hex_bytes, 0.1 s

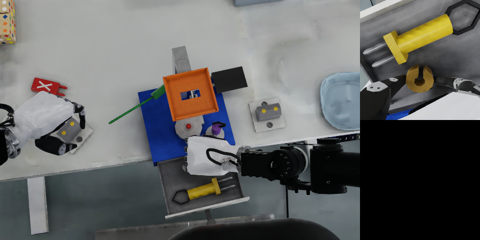R 59 1153 235, 1 100 0, -99 1 12, 35, tips -15 117 192, -16 178 201, -26 128 150, -48 134 144, -69 139 137. L -200 989 263, 60 77 -24, 37 0 93, 33, tips 57 128 193, 60 184 201, 60 136 146, 80 139 136, 101 145 128. Camera 1181, 0 96 29, 100 0 0

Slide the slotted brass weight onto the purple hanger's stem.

8027FF7B2800800800D1D8008008008008008008008008008008008008008008008008008008008008009D8800800800800800800800800800800800800800800800
